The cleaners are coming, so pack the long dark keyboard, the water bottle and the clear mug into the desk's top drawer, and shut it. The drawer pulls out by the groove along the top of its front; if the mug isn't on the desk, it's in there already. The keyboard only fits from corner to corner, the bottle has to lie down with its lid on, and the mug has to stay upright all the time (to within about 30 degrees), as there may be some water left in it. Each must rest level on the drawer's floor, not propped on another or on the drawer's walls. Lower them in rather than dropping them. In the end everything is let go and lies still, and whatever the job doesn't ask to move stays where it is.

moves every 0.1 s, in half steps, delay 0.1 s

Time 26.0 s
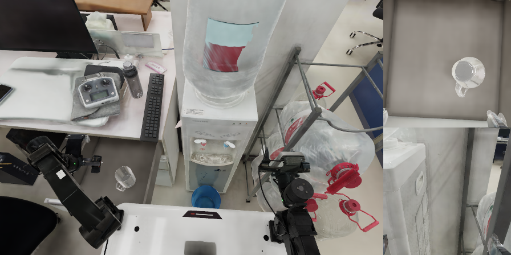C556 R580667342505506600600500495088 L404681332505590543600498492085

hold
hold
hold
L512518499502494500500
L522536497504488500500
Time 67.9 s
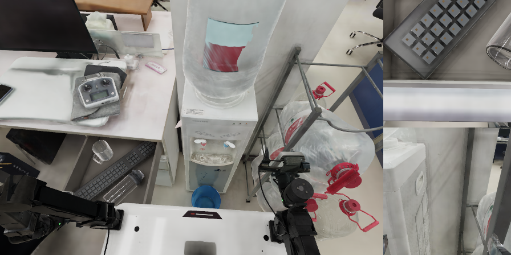C556 R580667342505506600600500495088 L380727298506588548599500488087

L513500565516498495500
L518494589524500495500
L524490615536500494500
L527486633544500492500
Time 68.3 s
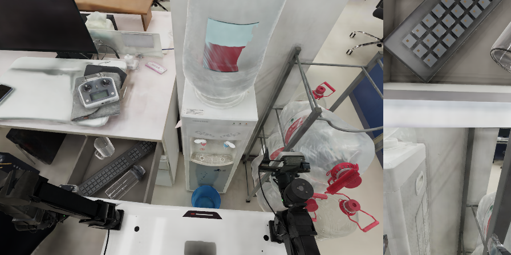C556 R580667342505506600600500495088 L380728307505587549599500489087

L527484639546500492500
L527482639546498490500
L525482635544498490500
L521482631542500492500
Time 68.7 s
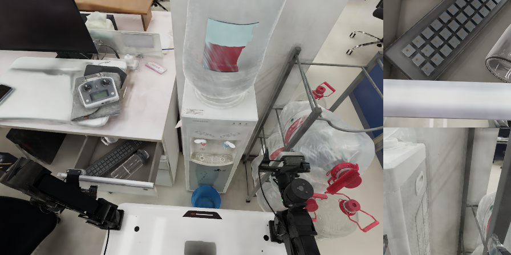C556 R580667342505506600600500495088 L384729330507576565599500490087

L520482629542502492500
L520480627542502492500
L520478625540502492500
L518476623538502494500
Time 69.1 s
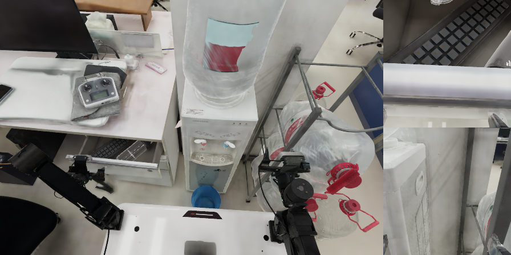C556 R580667342505506600600500495088 L386729352508561579599499490087

L518476615536502494500
L515478605534502496500
L510480580526500499500
L507482558518500501500
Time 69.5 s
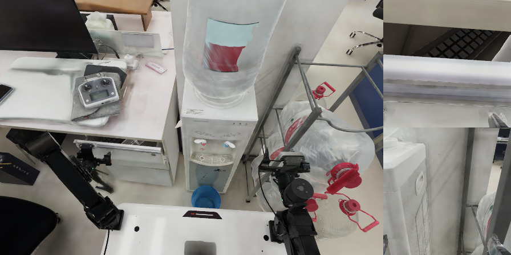C556 R580667342505506600600500495088 L389728372511546588599497489087

L502486544510500501500
L502492538508498502500
L502492540508498504500
L502492540508498504500
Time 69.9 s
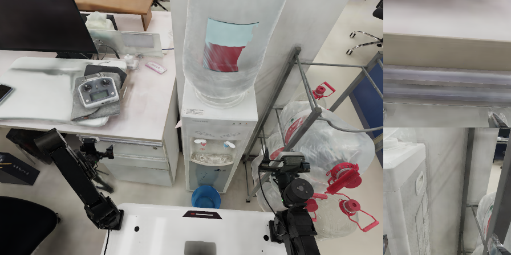C556 R580667342505506600600500495088 L390727380511541591599497489087

L502492538508500502500
L502492536508500502500
L501492522506498502500
L505488516506500504500
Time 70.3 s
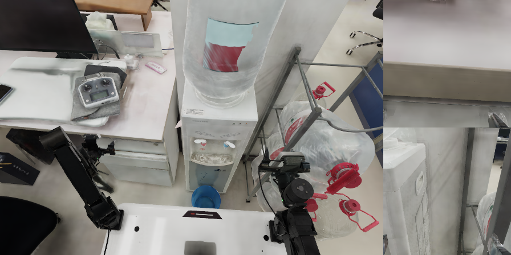C556 R580667342505506600600500495088 L390728384511539591599496490087

L505486516506502506500
L505486516506502506500
L505486516506502506500
L505486516506502506500
L505486516506502506500
L505486516506502506500
L501480490506502506500
L500474466506502504500
L501456440504502504500
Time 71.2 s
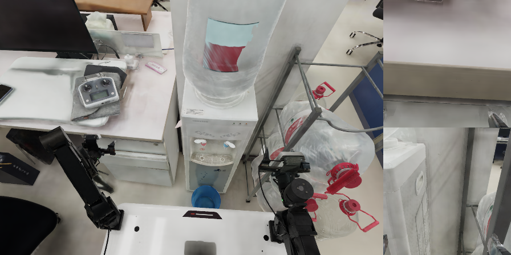C556 R580667342505506600600500495088 L390727383512539591599496489087

L498444426
L511418433500500504500
L523402441496500502500
L526402451494502502500
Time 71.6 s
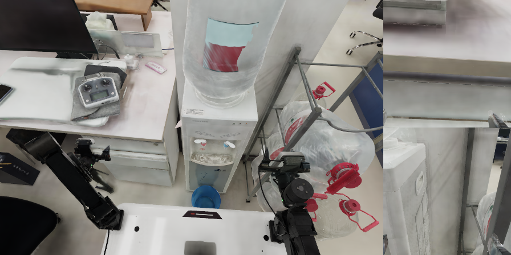C556 R580667342505506600600500495088 L391713370511538592599498489087

L526416451492500500500
L520446461492500498500
L517470471492500496500
L511490483494500496500
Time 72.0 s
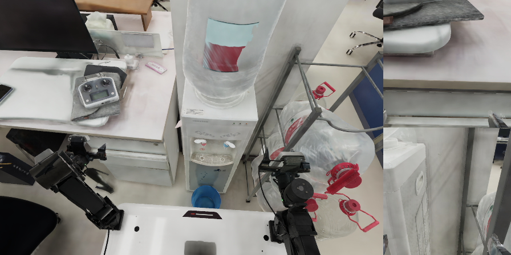C556 R580667342505506600600500495088 L395697363511540591599500489087

L506500492
L504504496
hold
hold
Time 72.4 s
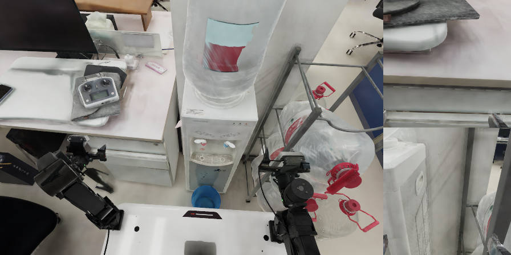C556 R580667342505506600600500495088 L396696362511542590599498488087

hold
hold
hold
hold
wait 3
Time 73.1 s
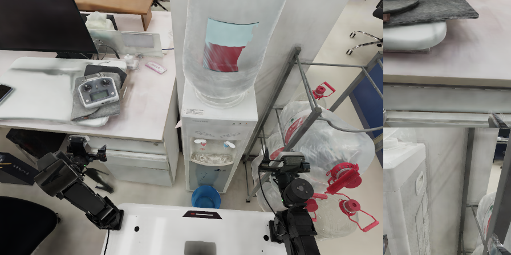C556 R580667342505506600600500495088 L396696361511542590599498488087

hold
hold
hold
hold
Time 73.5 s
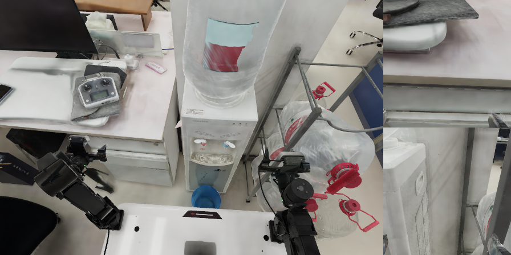C556 R580667342505506600600500495088 L396696361511541590599498489087

hold
hold
hold
hold
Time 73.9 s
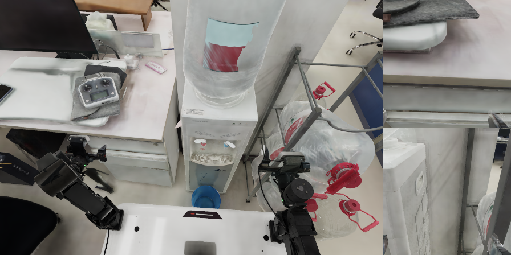C556 R580667342505506600600500495088 L396696361511542590599498489087

done
